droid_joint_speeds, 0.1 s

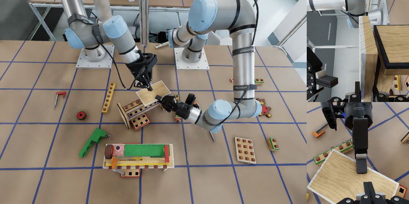R joints 111 -85 111 -139 -72 -36, 468 38 240, 23 41 -88, 88 -48 0, 0. L joints -83 -131 -84 -144 36 269, 485 81 177, -48 -88 0, -1 0 -100, 17. Camera 869 24 809, -50 5 -87, 2 100 4

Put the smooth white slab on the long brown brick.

[0.00, 0.00, 0.00, 0.00, 0.00, 0.00, 1.00, 0.00, -0.01, 0.00, 0.01, 0.00, 0.00, 1.00]
